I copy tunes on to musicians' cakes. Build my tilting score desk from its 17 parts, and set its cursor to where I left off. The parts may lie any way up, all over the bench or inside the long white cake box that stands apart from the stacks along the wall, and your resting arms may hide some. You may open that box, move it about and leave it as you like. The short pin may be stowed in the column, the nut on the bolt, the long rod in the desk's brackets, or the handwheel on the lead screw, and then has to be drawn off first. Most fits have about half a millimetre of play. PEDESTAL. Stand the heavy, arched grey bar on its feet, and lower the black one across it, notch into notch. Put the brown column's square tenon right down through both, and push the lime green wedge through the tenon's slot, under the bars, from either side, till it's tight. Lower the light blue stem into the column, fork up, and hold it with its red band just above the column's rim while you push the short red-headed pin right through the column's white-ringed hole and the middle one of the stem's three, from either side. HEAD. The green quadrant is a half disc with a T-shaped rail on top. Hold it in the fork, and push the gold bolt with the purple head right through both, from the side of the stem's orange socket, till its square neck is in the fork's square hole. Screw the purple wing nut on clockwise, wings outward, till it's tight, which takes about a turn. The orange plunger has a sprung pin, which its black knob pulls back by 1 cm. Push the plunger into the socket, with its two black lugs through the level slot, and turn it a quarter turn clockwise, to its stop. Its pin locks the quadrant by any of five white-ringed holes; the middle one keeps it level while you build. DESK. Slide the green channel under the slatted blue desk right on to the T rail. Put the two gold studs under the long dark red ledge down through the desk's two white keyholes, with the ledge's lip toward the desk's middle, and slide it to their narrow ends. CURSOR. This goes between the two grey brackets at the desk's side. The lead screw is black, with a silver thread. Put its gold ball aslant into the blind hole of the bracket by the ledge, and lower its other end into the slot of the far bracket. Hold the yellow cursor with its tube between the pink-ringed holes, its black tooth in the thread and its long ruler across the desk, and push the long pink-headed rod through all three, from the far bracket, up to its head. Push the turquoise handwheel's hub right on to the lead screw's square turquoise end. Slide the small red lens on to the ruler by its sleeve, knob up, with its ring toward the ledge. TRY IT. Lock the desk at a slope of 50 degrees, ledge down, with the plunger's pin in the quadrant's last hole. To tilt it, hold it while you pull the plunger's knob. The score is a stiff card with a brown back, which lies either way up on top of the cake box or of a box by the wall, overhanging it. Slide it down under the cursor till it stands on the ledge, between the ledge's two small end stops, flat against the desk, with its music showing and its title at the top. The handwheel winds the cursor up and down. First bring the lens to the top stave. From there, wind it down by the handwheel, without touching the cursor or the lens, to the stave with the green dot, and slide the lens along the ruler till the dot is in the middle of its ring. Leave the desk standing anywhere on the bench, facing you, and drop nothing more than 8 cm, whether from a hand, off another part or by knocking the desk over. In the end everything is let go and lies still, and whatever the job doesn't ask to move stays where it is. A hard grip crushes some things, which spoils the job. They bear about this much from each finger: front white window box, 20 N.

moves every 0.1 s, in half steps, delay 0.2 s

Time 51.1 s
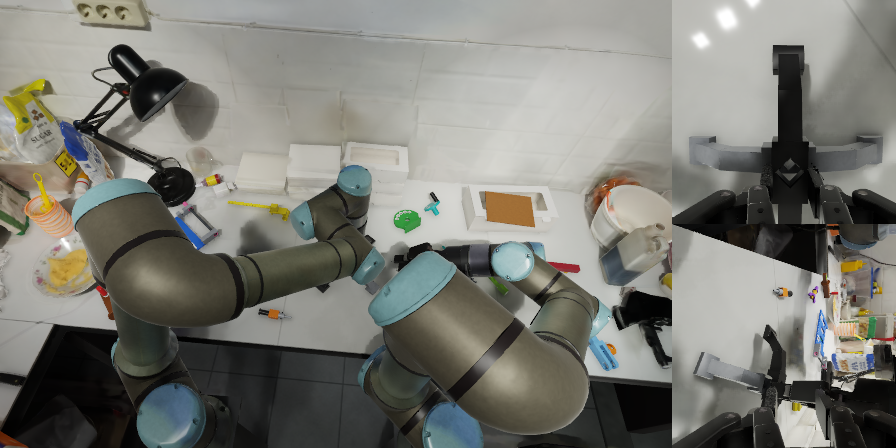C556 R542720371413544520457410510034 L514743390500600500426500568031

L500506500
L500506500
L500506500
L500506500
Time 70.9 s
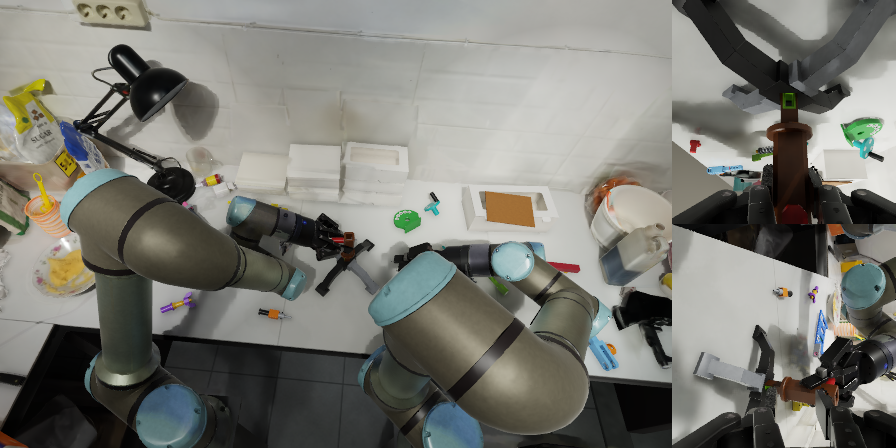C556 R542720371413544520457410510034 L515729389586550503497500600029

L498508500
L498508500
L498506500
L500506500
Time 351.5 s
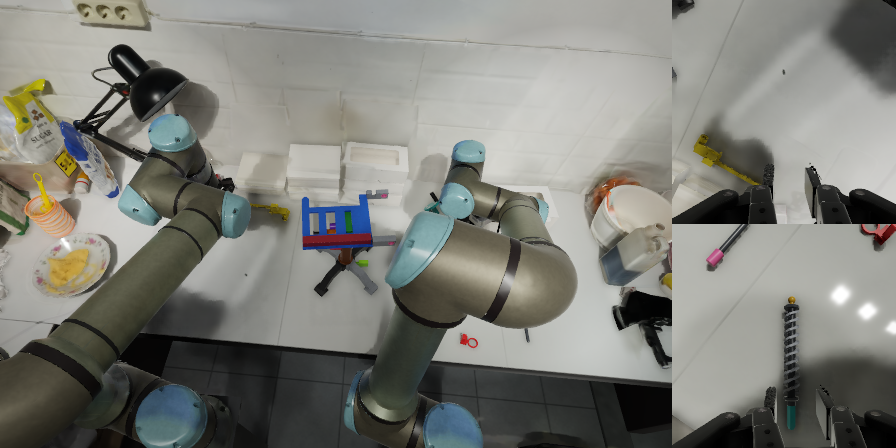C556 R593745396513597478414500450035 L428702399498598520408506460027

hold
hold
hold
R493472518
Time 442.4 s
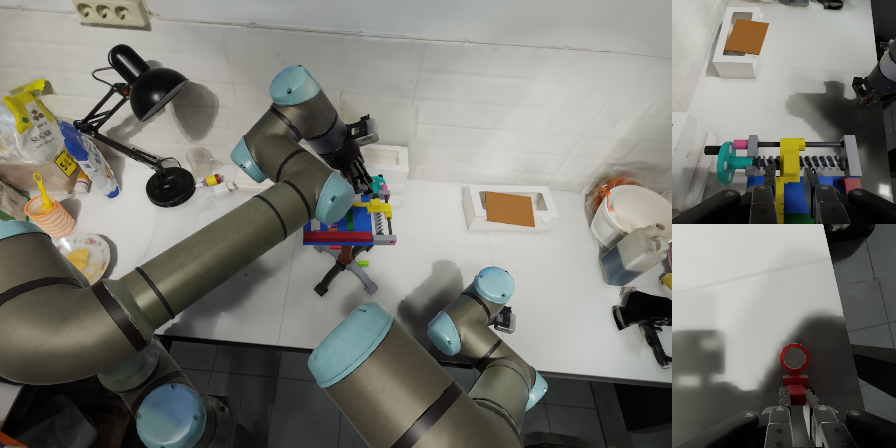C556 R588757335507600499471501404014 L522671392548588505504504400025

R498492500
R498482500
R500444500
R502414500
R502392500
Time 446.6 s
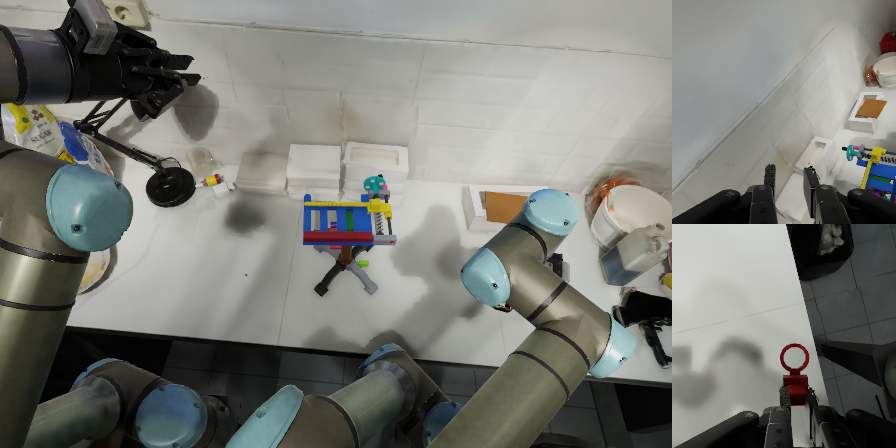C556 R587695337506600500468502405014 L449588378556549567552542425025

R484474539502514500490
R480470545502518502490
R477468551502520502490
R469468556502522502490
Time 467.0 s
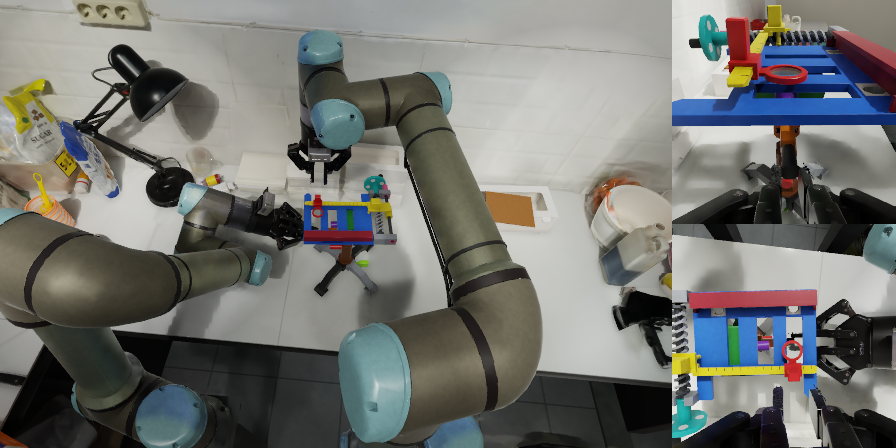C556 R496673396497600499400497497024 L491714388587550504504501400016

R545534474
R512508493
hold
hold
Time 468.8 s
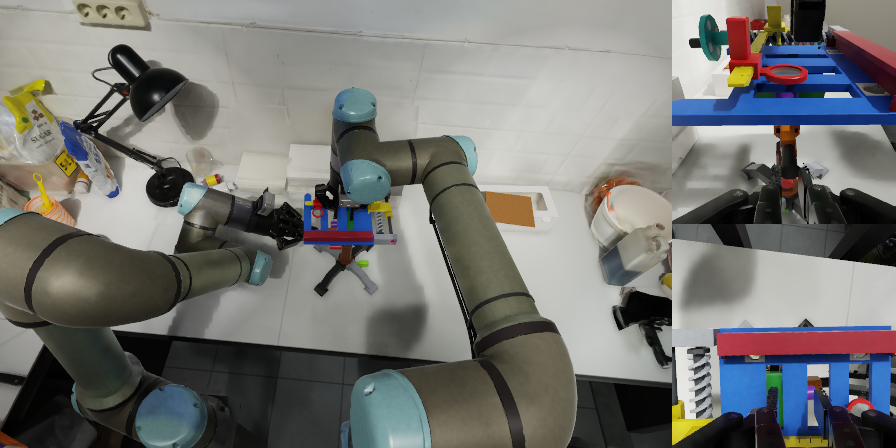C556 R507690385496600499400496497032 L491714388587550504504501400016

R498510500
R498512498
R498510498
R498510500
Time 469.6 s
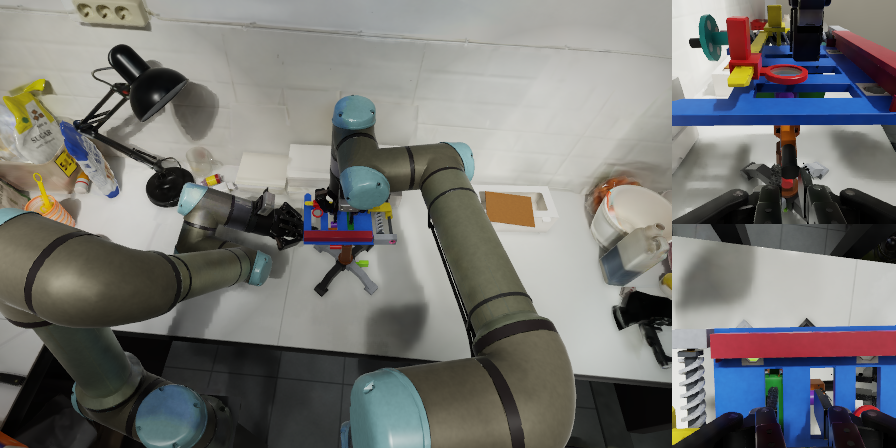C556 R507693385496600499400496497032 L491714388587550504504501400016

R498508498
R498506500
R498506500
R498506498
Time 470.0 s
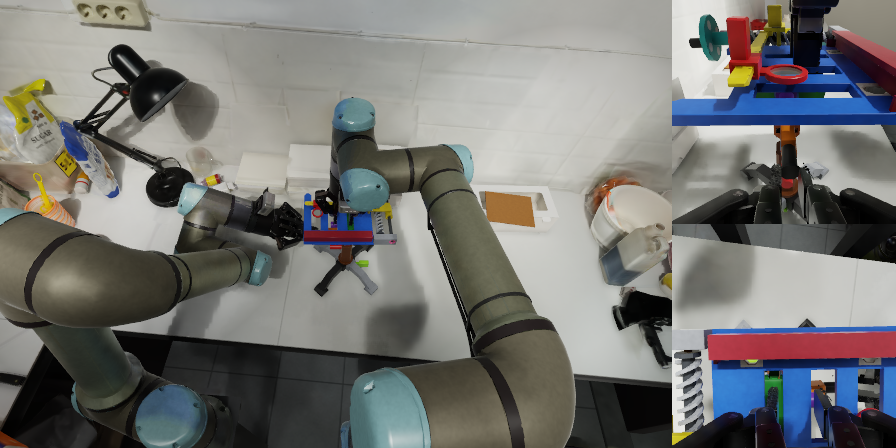C556 R507694385496600499400496497032 L491714388587550504504501400016

R498506498
R498506498
R498506500
R498508498
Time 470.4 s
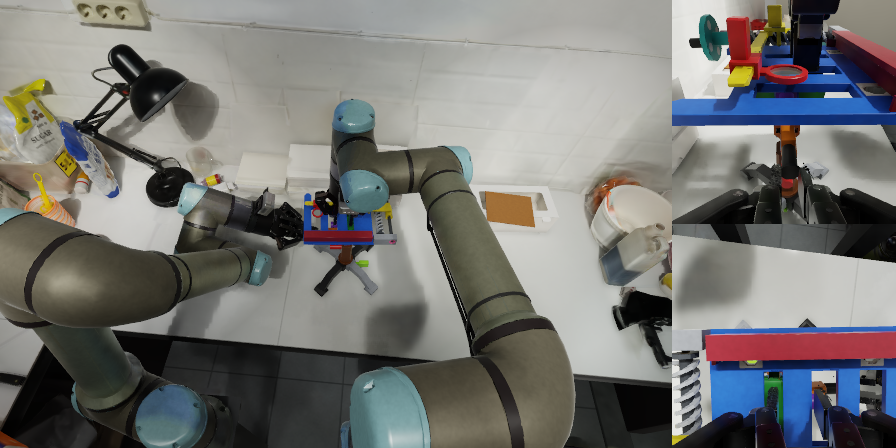C556 R507695385496600499400496497032 L491714388587550504504501400016

R498506498
hold
R498500500500500500469
R498500500500500500469
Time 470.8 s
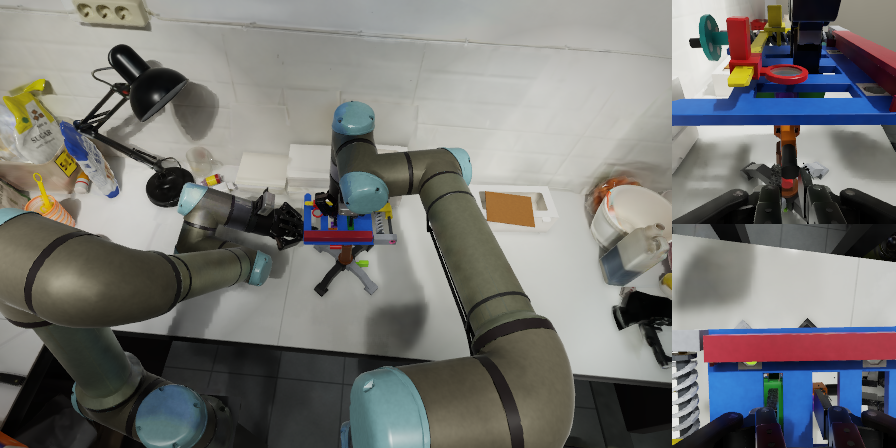C556 R507696385496600499400496497032 L491714388587550504504501400016

R500500500500500500470
R500500500500498500476
R500500500500498500476
R500500500500500500476
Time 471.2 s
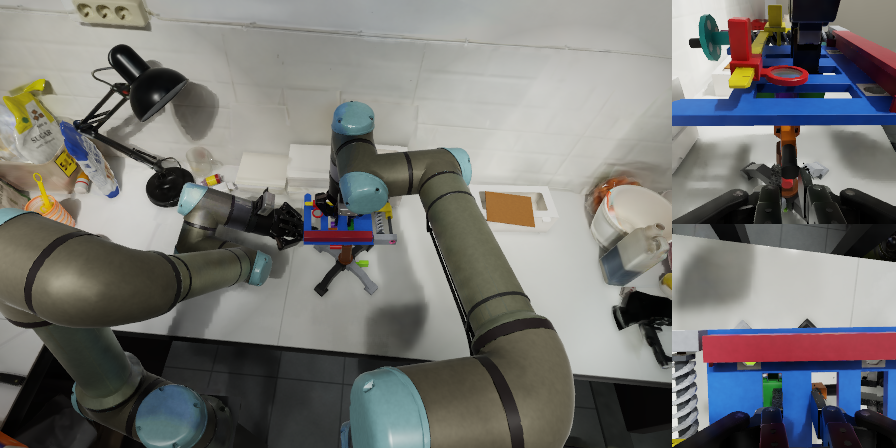C556 R507696385496600499400496496024 L491714388587550504504501400016

hold
hold
hold
hold
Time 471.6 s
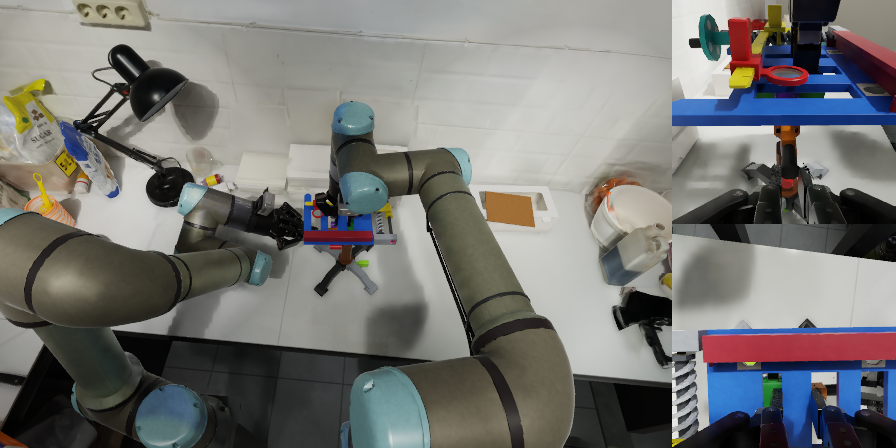C556 R507696385496600499400496497024 L491714388587550504504501400016

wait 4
L498500500
L496500500
L494500498
L494500498
L492500498
L494500500
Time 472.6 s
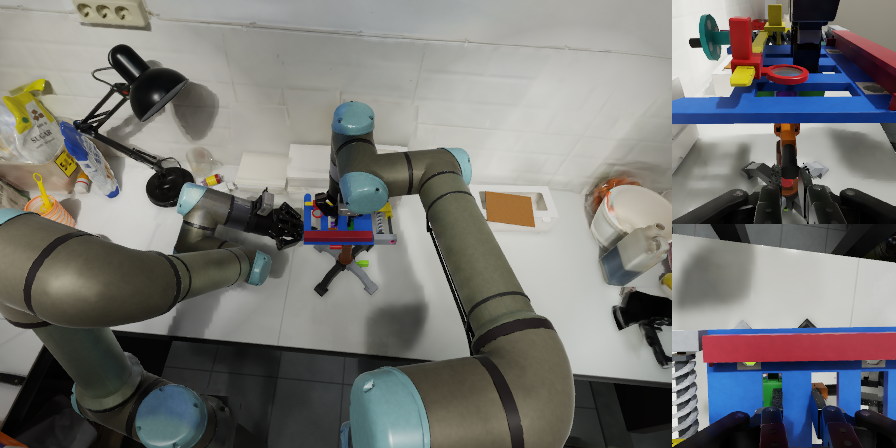C556 R507696385496600499400496496024 L490714388587550504504501400016

L494500500
L494500500
L494500500
L494500500
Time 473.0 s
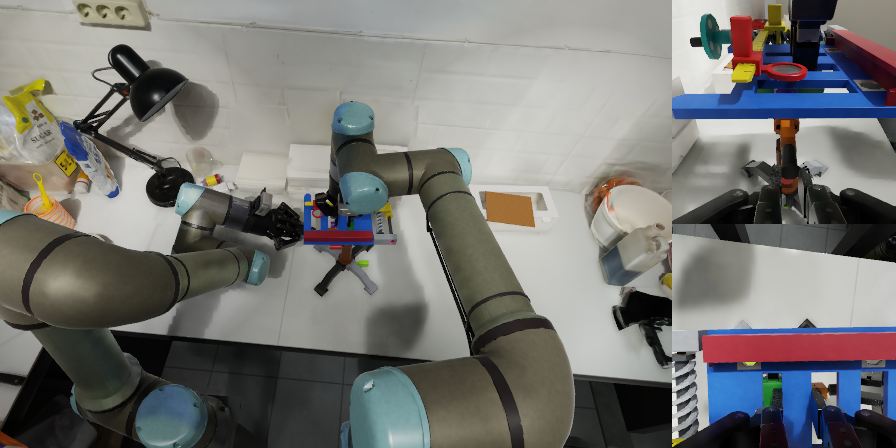C556 R507696385496600499400496496024 L489714388587550504504501400016

L494500500
L492498498
L494498498
L496498500
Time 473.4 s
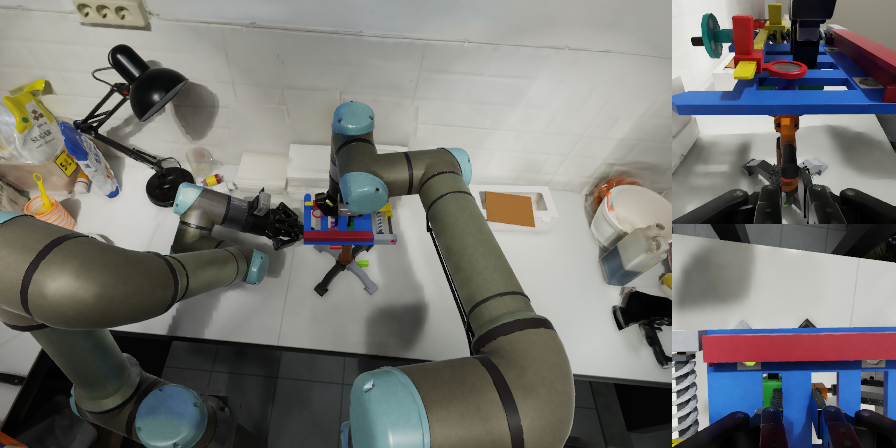C556 R507696385496600499400496496024 L488714388587550504504501400016

hold
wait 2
R500500498510500500490
R500500494520500501490
R500500492526500501490
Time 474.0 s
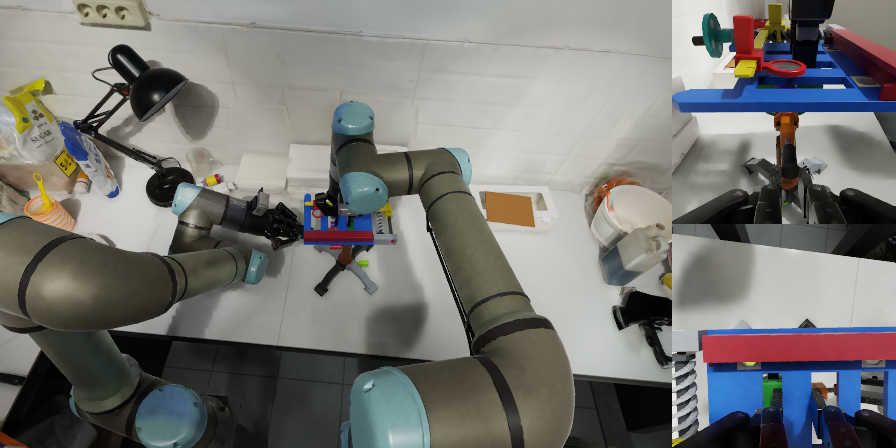C556 R507696385496600500400496496024 L487714388587550504504501400016

R502500492526500501490
R500502494526500501490
R500502494526500501490
R500502494526500503490
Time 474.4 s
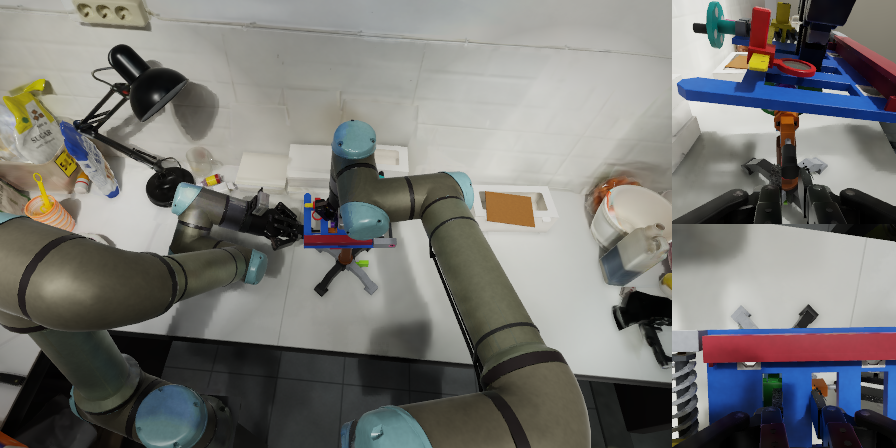C556 R507697384495598517400496496024 L487714388587550504504501400016

R502502494526500501490
R502502494526502501490
R500502496524502501490
R500502496516500501490
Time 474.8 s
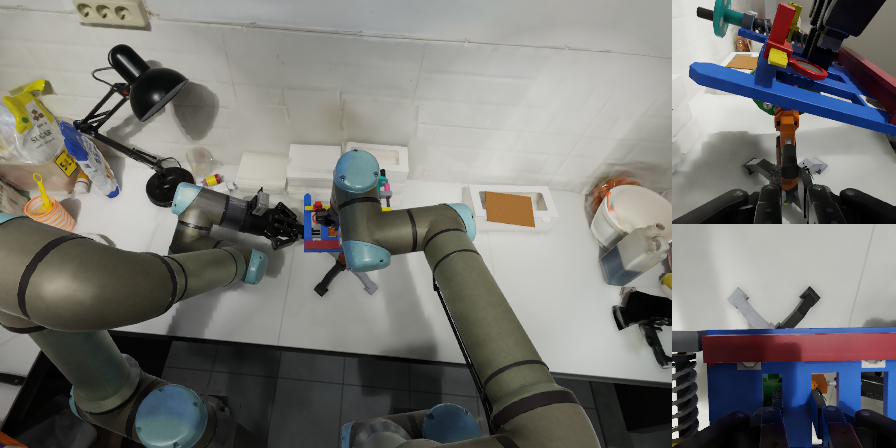C556 R507698383495594533400496495024 L487714388587550504504501400016

R500502498516500501490
R500502498516500501490
R500502496518500501490
R500500498516500501490
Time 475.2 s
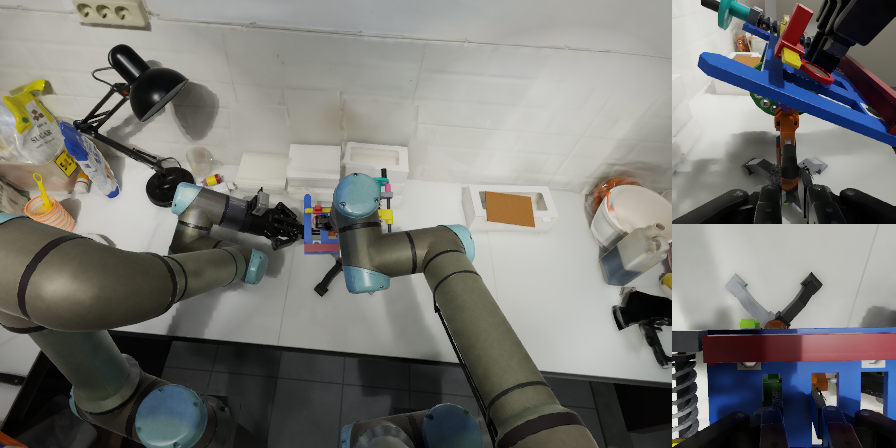C556 R507699382494590543400496496024 L487714388587550504504501400016

R500500498514500499490
R500500498514500501490
R500500498512500499490
R500500498514500501490
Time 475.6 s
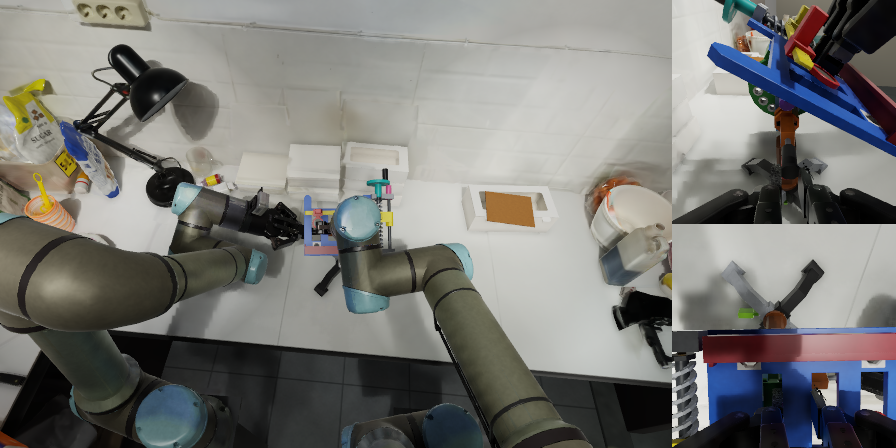C556 R507699382494586551400496495024 L487714388587550504504501400016

R500500498514500499490
R500502498516500501490
R500502498512500501490
R500500498512500501490
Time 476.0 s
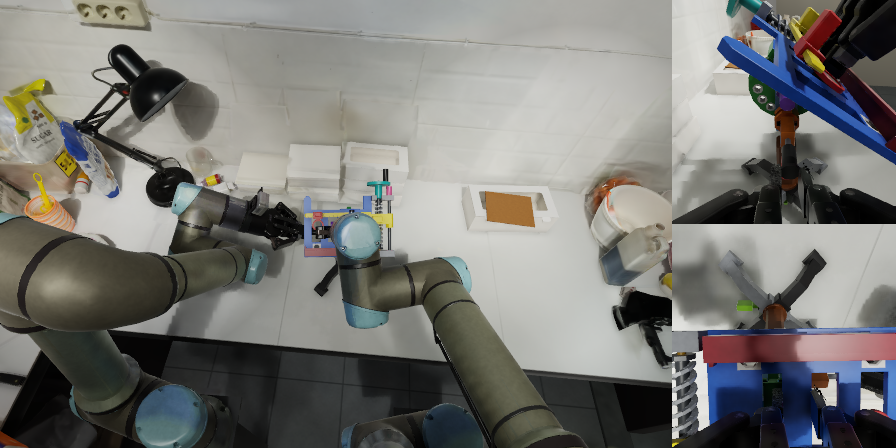C556 R507700381494581558400496495024 L487714388587550504504501400016

R500500498512500501490
R500502500516500499490
R500502500514500501490
R500500500508500500490
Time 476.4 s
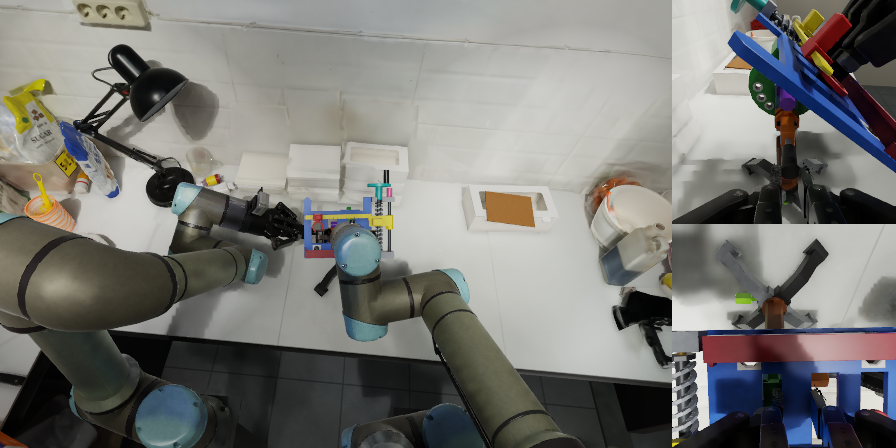C556 R507700381493576565400496495024 L487714388587550504504501400016

hold
hold
hold
L502502500
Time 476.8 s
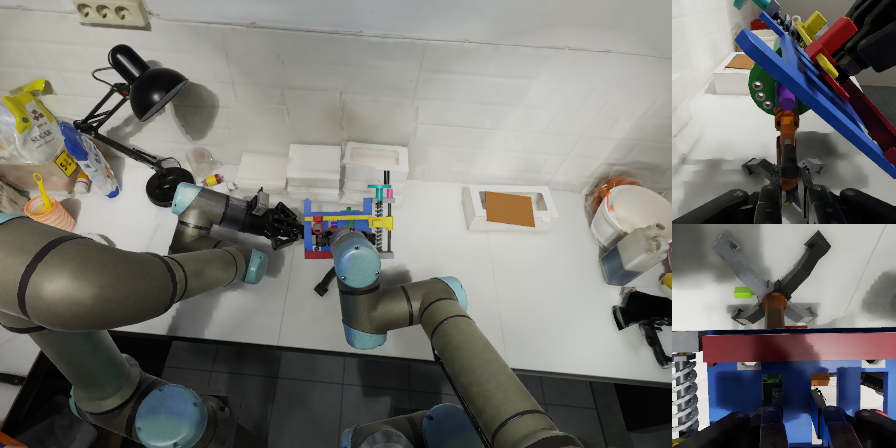C556 R507701381494574567400496494024 L487714388587550504504501400016

L504502500
L506502500
L504502500
hold
hold
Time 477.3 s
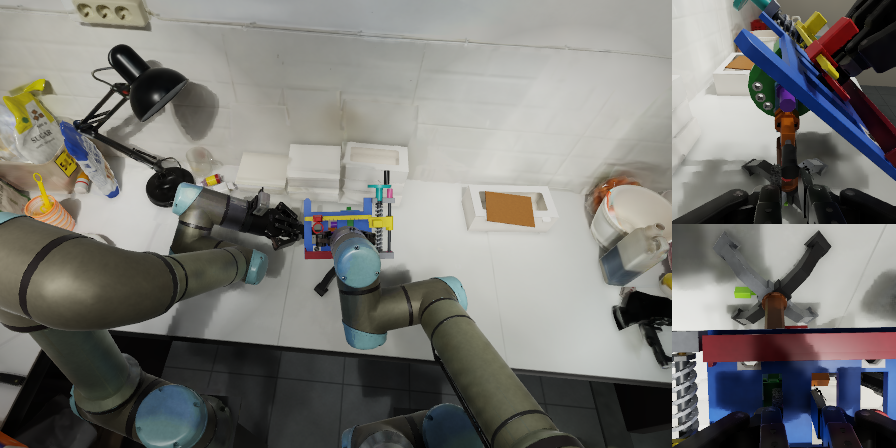C556 R507700381494574567400496494024 L488714388587550504504501400016

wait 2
L500500500500500500514
L500500500500500500511
L500500500500500500511
hold
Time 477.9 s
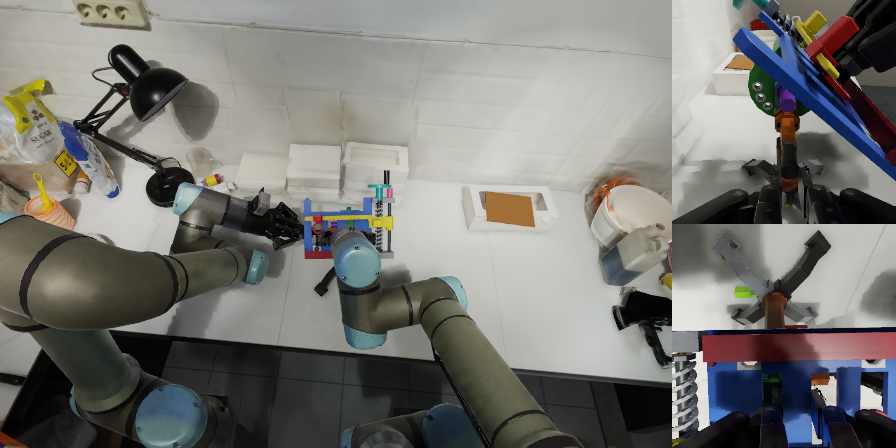C556 R507700381494574567400497494024 L488714388587550504504501400023

hold
L500498500
L492496500
L486492499
L480486499
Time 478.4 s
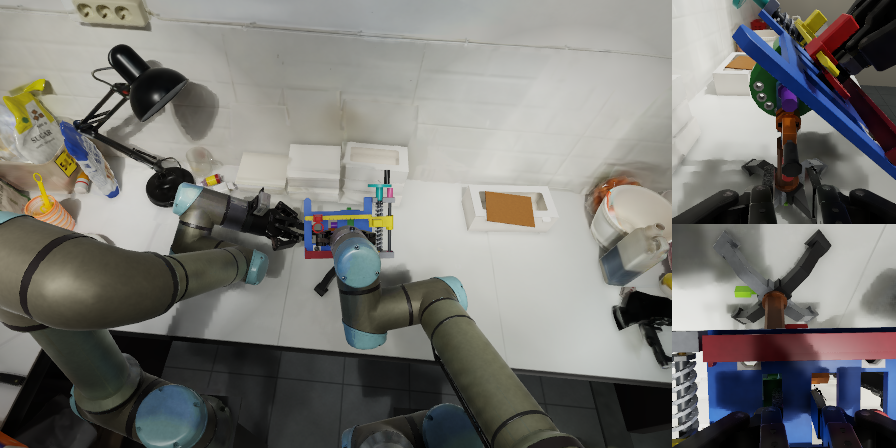C556 R507700381494574567400496494024 L488714388587550504504501400027

L478484499
L476484499
L484488499
L476456497
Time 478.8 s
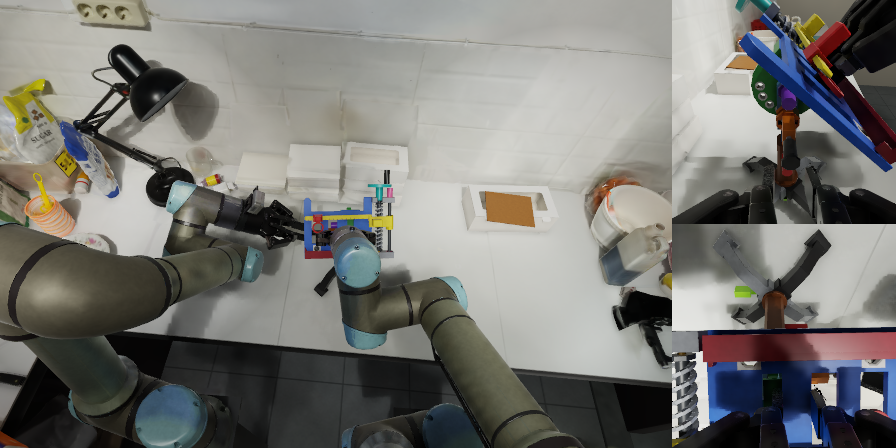C556 R507700381494574567400496494024 L484712388587550504504501400027

L464426498
L468434500
L486472501
hold
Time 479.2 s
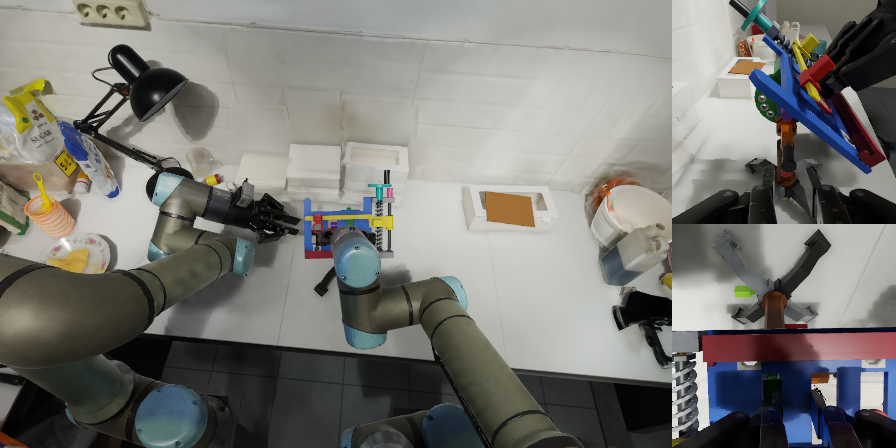C556 R507700381494574567400496494024 L478702388587550504504501400027

hold
R500500500502500500490
R500500500506500500490
R500500498508500500490
R500500498508500500490
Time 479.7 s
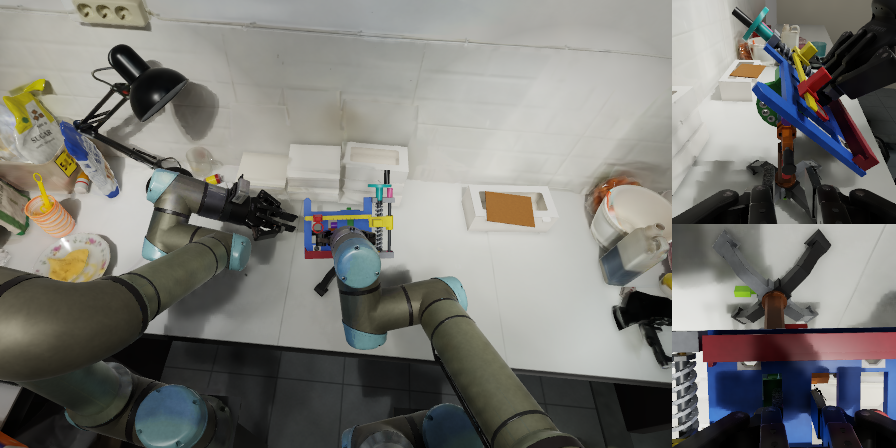C556 R507700381494573568400496494024 L478702388587550504504501400027

R500500500508500502490
R500500500508500502490
R500502500508500502490
R500502500508500500490
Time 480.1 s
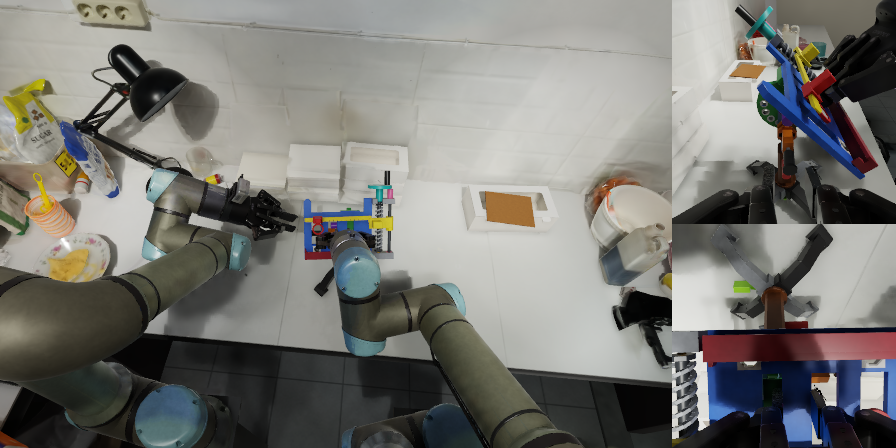C556 R507701381493569572400496494024 L478702388587550504504501400027

R500502500508500500490
R500500498508500500490
R500500498506500500490
R500502498506500500490
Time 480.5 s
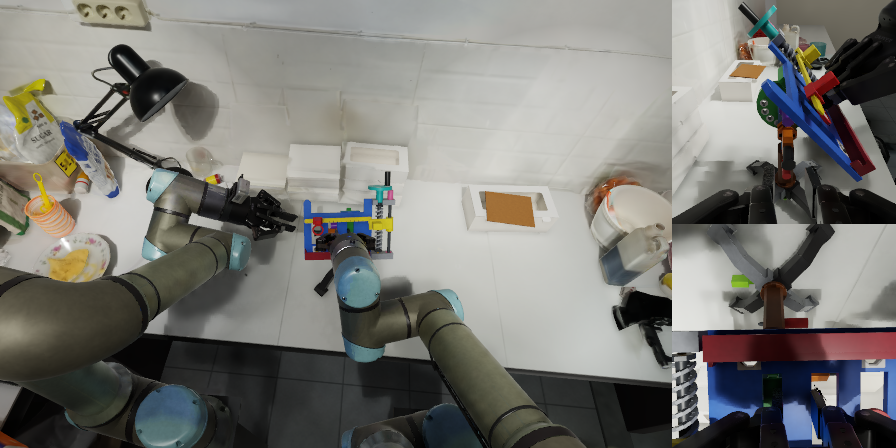C556 R507701381493565575400496494024 L478702388587550504504501400027

R500502500508500500490
R500502500508500500490
R500502500508500500490
R500502500506500502490
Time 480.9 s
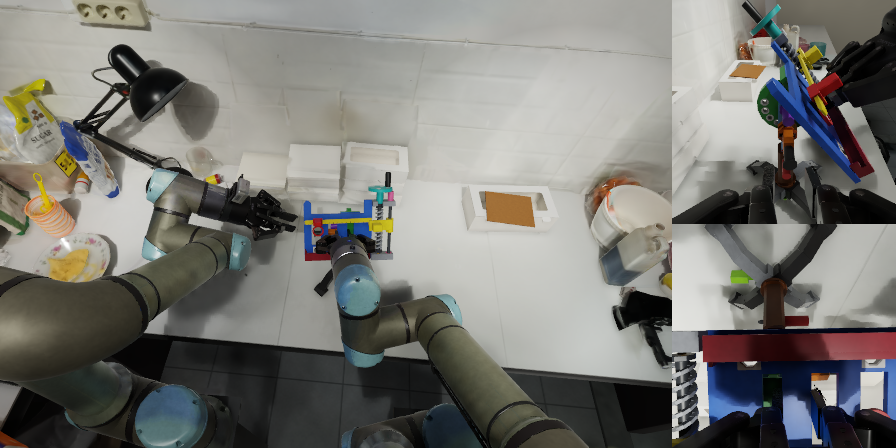C556 R507701380493562578400497494024 L478702388587550504504501400027

hold
hold
hold
hold
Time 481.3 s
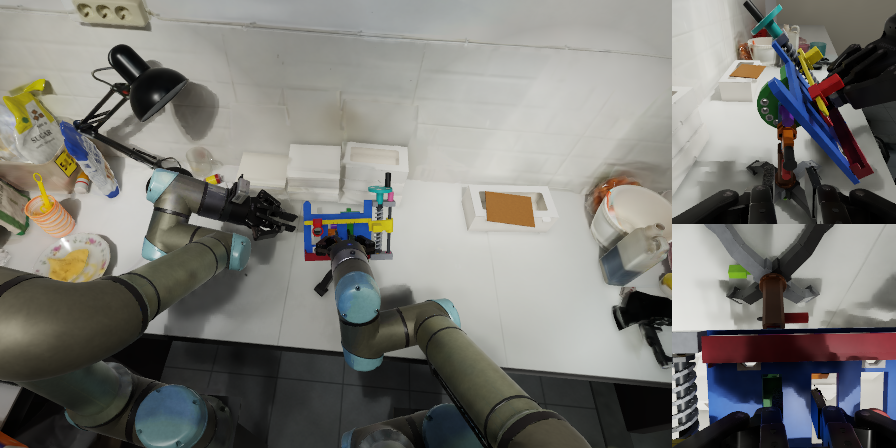C556 R507701380493559580400496494024 L478702388587550504504501400027

R502502498500500500514
R502500498500500500507
R500500498500500500507
R500498500
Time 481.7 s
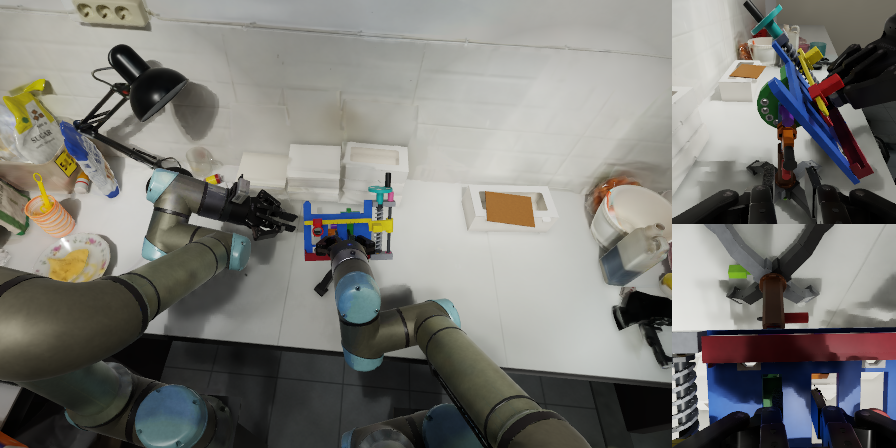C556 R507701380493559580400496493030 L478702388587550504504501400027

hold
R500496500
R500492494
R501488488
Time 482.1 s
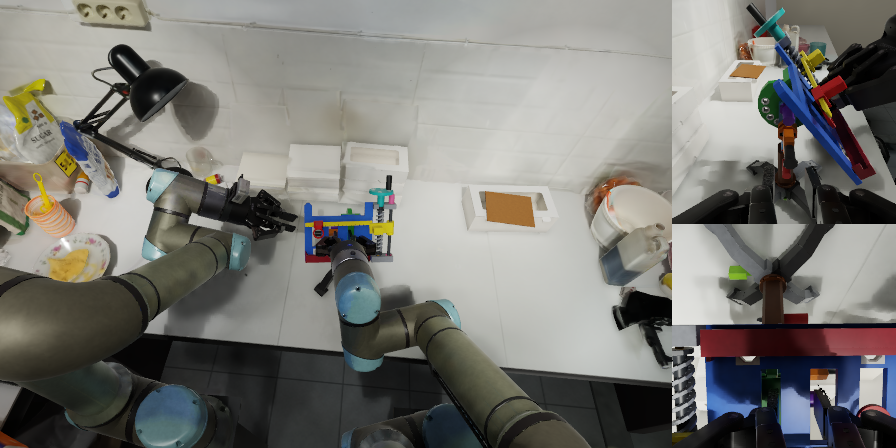C556 R507701380493559580400496494031 L478702388587550504504501400027

R501482476
R503480470
R502448460
R504420456
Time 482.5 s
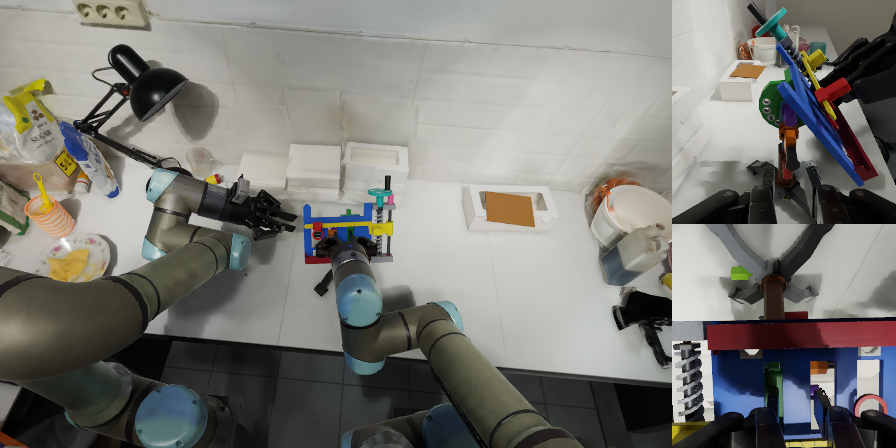C556 R507698377493559580400496494031 L478702388587550504504501400027

R503432470
R501472488
hold
hold
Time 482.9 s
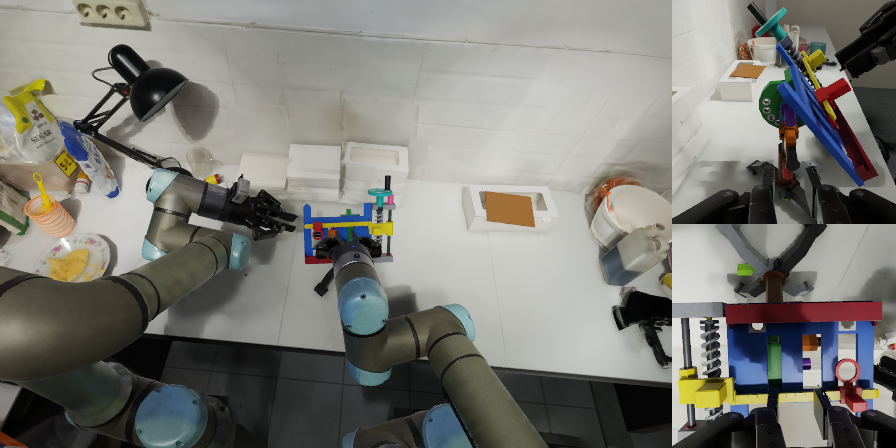C556 R508688371493559580400496494031 L478702388587550504504501400027

hold
R502498504
R511488519498498500500
R524470539496494498500
R539450556494490498500
R555432565494488498500
R571414569496486502500
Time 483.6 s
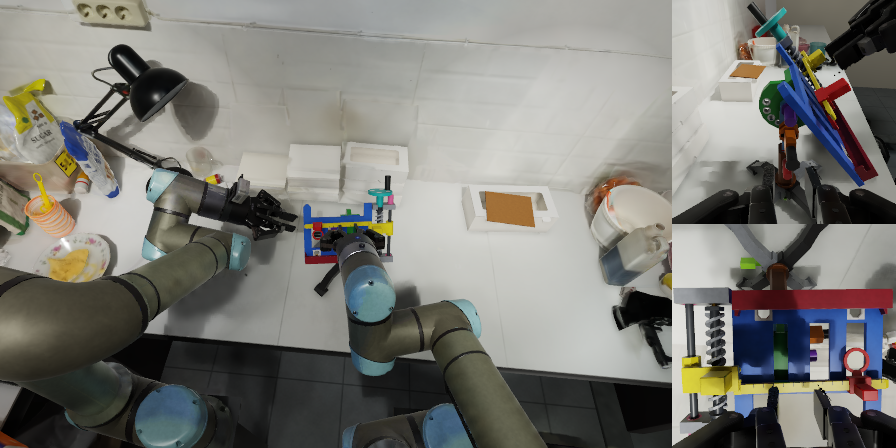C556 R512684377490561578401497490031 L478702388587550504504501400027

R587394566500486502500
R597376555504484504500
R604360543510486503500
R605350527516486505500
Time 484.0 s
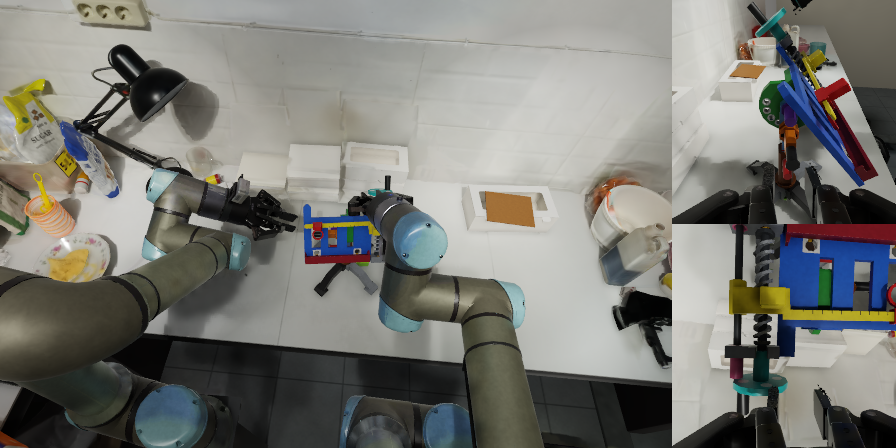C556 R526666389483562577402496481031 L478702388587550504504501400027

R601344513520490505500
R592348499522492503500
R578358492522494501500
R564378489522496499500
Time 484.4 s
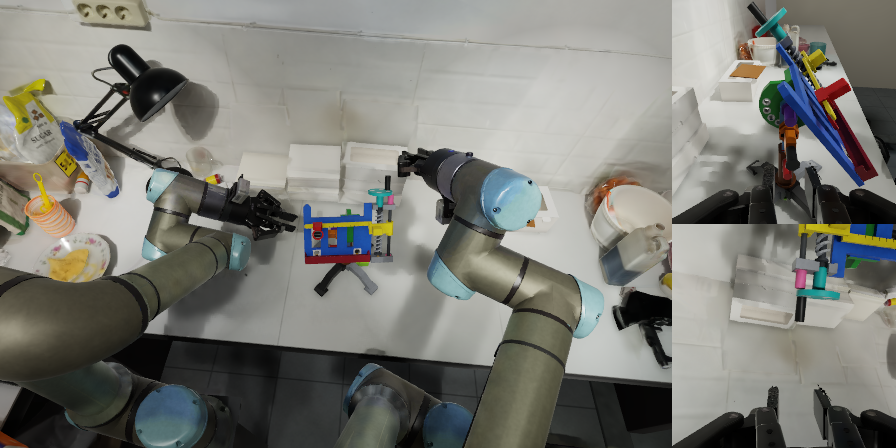C556 R545638393475552582404495473031 L478702388587550504504501400027

R545404488518498499500
R528442491512500499500
R510474496
R502494498
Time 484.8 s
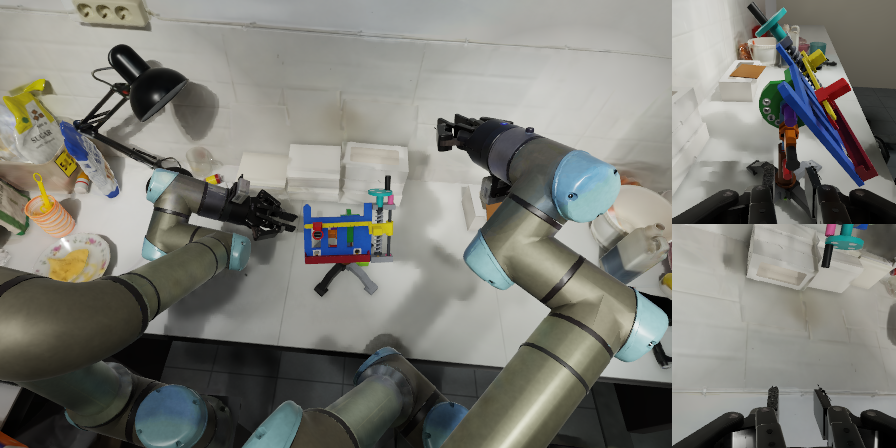C556 R554619391474542587404499471031 L478702388587550504504501400027

hold
hold
hold
R504508506498498502500
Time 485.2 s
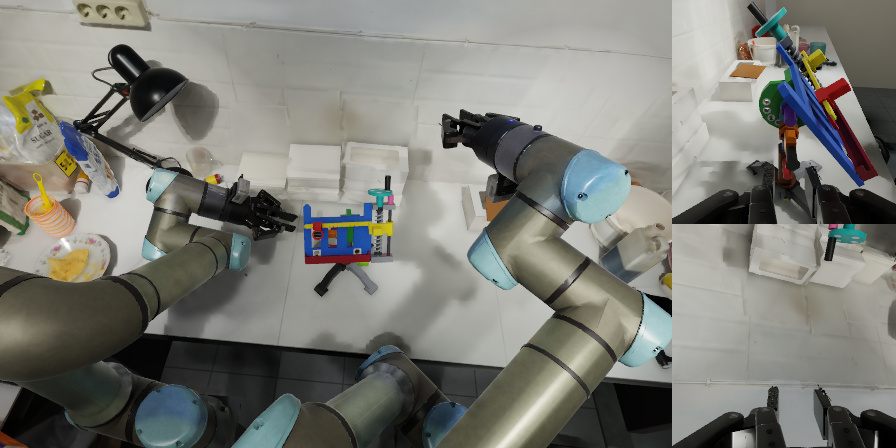C556 R555618390474542587404499471031 L478702388587550504504501400027

R517532519495494512500
R538568540489490527500
R559602557486486541500
R577624566487486555500
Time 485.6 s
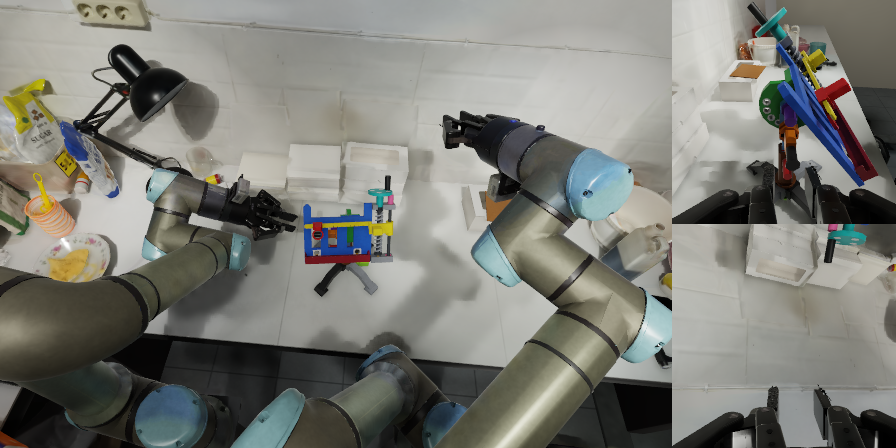C556 R557623394468542585405491468031 L478702388587550504504501400027

R597638567491488569500
R617646566496496580500
R641650561502506588500
R663658552505520592500
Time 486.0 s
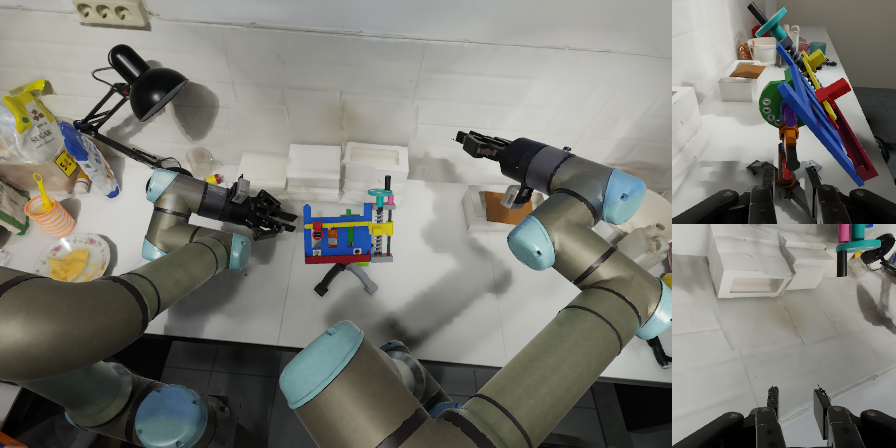C556 R574648406446530579420453463031 L478702388587550504504501400027

R684670539507536592500
R697688522504548588500
R698704502502558582500
R687720481494564572500
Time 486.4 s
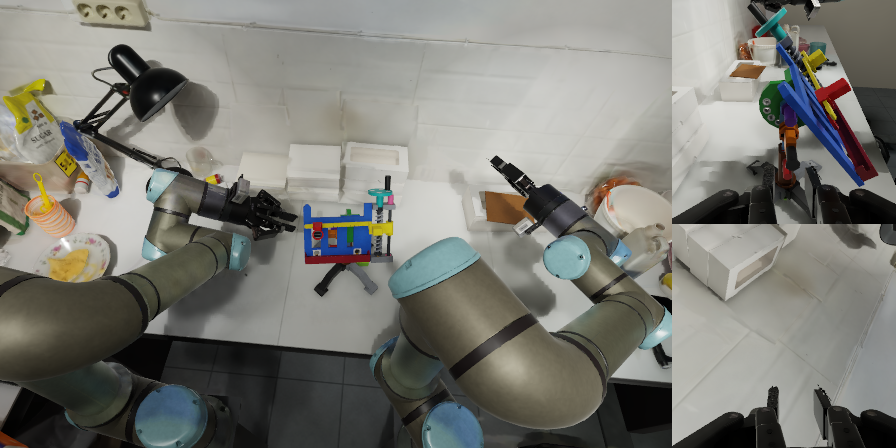C556 R606678414455496589454416472031 L478702388587550504504501400027

R660724460487562565500
R630716448483558553500
R593692445482548543500
R560650453484536531500
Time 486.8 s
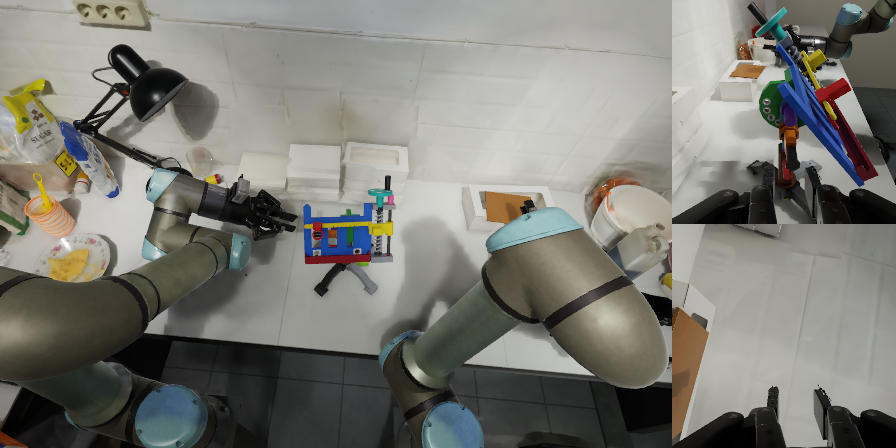C556 R637718408497491600486401490031 L478702388587550504504501400027

R532594466489522521500
R513540483494510508500
R502510496
hold
